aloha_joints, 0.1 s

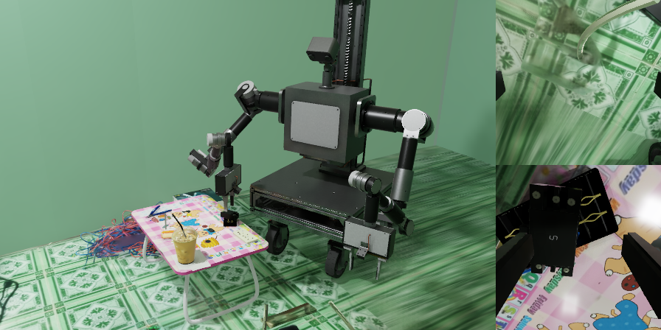R joints 140 -75 -123 -101 48 132 -53, 450 -222 84, 0 0 -100, 98 22 0, 50. L joints -112 -87 103 -112 -9 130 -17, 545 418 71, 4 0 -100, 0 -100 0, 82. Torso joints 0. Base. Camera 1753 859 882, -75 -57 -34, -60 80 0
[-1.958, -1.520, 1.796, -1.948, -0.154, 2.272, -0.300, 1.00, 2.450, -1.312, -2.150, -1.764, 0.840, 2.299, -0.932, 0.60, 0.000, 0.000, 0.000, 0.000]

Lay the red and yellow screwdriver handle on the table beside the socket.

[-1.958, -1.520, 1.796, -1.948, -0.154, 2.272, -0.300, 1.00, 2.473, -1.307, -2.142, -1.755, 0.849, 2.301, -0.953, 0.61, 0.000, 0.000, 0.000, 0.000]
